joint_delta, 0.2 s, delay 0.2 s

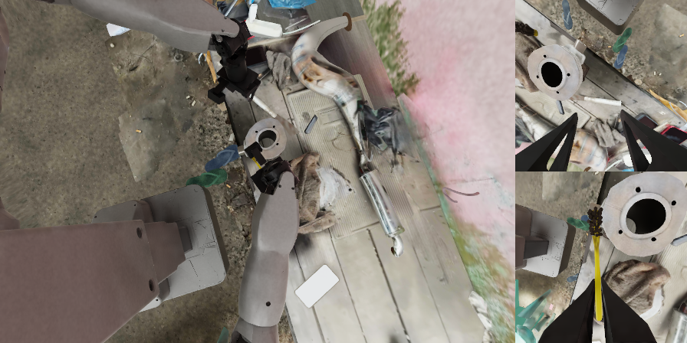R joints -43 -17 67 92 32 -44 86, 470 131 149, -9 20 -97, 94 34 -2, 9. L joints 41 78 -62 -106 -17 -29 62, 467 391 190, 2 -22 -97, -58 79 -19, 65. Camera 411 32 965, 4 14 -99, 96 -28 0

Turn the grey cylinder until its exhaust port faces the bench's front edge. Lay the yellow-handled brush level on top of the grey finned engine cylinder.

R473570529425485512474491 L470586496507542494427501
